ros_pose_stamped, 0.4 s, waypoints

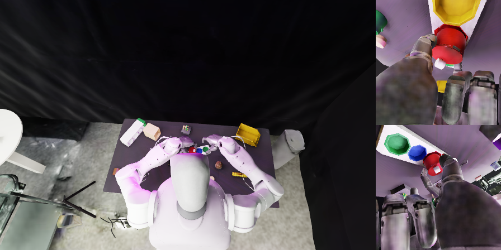R 441 -94 118, -8 30 -95, -97 -26 0, 70, tips -53 -56 200, -52 -141 201, -25 -78 97, -4 -80 91, 14 -85 82. L 439 8 50, -13 -23 -96, 87 -49 -1, 52, tips -47 73 195, -48 138 196, -22 83 95, -3 85 90, 15 90 78. Camera -93 -1 1357, 50 3 -87, 4 -100 -1
right_pose: {position: {x: 0.4411, y: -0.0945, z: 0.1176}, orientation: {x: -0.783, y: 0.602, z: 0.123, w: 0.094}}
right_gripper: {position: 0.0704}
right_thumb: {thumb_x: -0.0533, thumb_y: -0.0562, thumb_z: 0.2001}
right_index: {index_x: -0.0520, index_y: -0.1410, index_z: 0.2008}
right_middle: {middle_x: -0.0254, middle_y: -0.0784, middle_z: 0.0969}
right_ring: {ring_x: -0.0044, ring_y: -0.0799, ring_z: 0.0906}
right_little: {little_x: 0.0140, little_y: -0.0845, little_z: 0.0817}
left_pose: {position: {x: 0.4385, y: 0.0085, z: 0.0504}, orientation: {x: 0.854, y: 0.502, z: -0.116, w: 0.064}}
left_gripper: {position: 0.0517}
left_thumb: {thumb_x: -0.0473, thumb_y: 0.0728, thumb_z: 0.1952}
left_index: {index_x: -0.0482, index_y: 0.1377, index_z: 0.1958}
left_middle: {middle_x: -0.0222, middle_y: 0.0833, middle_z: 0.0954}
left_ring: {ring_x: -0.0031, ring_y: 0.0849, ring_z: 0.0896}
left_little: {little_x: 0.0153, little_y: 0.0900, little_z: 0.0781}

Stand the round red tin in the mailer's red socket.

right_pose: {position: {x: 0.4413, y: -0.0947, z: 0.1176}, orientation: {x: -0.784, y: 0.602, z: 0.123, w: 0.093}}
right_gripper: {position: 0.0735}
right_thumb: {thumb_x: -0.0532, thumb_y: -0.0567, thumb_z: 0.2001}
right_index: {index_x: -0.0518, index_y: -0.1406, index_z: 0.2008}
left_pose: {position: {x: 0.4369, y: 0.0084, z: 0.0433}, orientation: {x: 0.854, y: 0.502, z: -0.117, w: 0.065}}
left_gripper: {position: 0.0356}
